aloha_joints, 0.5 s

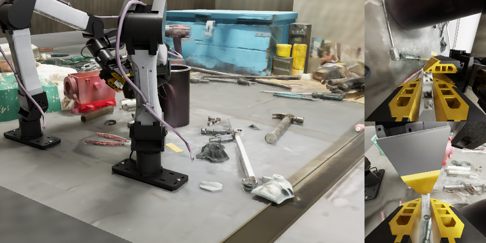R joints 28 74 34 1 -40 -27, 238 21 136, 22 85 -47, 97 -25 -1, 13. L joints -14 84 61 -56 46 -9, 244 49 156, -3 -73 -69, -14 -68 72, 17. Camera -676 -740 438, 81 49 -32, 52 -85 1
[-0.242, 1.465, 1.073, -0.982, 0.802, -0.162, 0.18, 0.493, 1.286, 0.585, 0.025, -0.698, -0.465, 0.13]

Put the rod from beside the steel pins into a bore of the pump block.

[-0.243, 1.465, 1.073, -0.982, 0.796, -0.160, 0.00, 0.490, 1.288, 0.582, 0.034, -0.703, -0.460, 0.42]
